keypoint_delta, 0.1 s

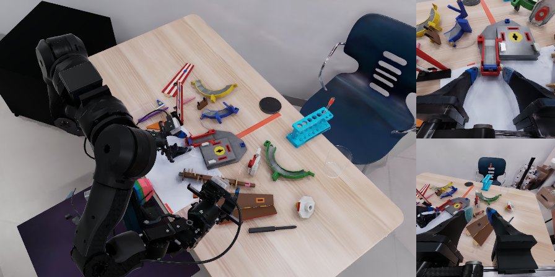R 72 889 468, 59 26 76, 79 0 -61, 27. L -60 1073 730, 83 49 27, 30 1 -95, 49. Camera 1094, 1 82 57, 100 -1 0

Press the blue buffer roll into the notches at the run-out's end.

R500500500496500503503500497 L492501499485502544510502463
